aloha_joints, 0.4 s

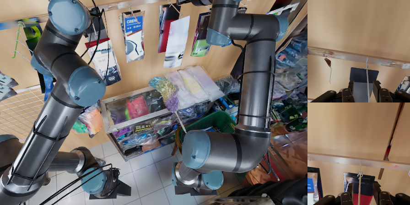R joints 83 -88 54 -116 -66 160, 629 -142 785, 83 30 -46, 39 -91 11, 38. L joints 43 -105 67 -91 -38 126, 507 259 769, 84 25 -48, 36 -92 15, 38. Camera -97 7 1092, 54 -2 -84, -3 -100 1
[0.744, -1.840, 1.176, -1.580, -0.659, 2.192, 0.43, 1.441, -1.534, 0.948, -2.022, -1.145, 2.786, 0.44]

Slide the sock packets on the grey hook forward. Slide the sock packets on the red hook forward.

[0.724, -1.791, 1.169, -1.584, -0.599, 2.307, 0.43, 1.491, -1.473, 0.912, -2.070, -1.201, 2.945, 0.43]
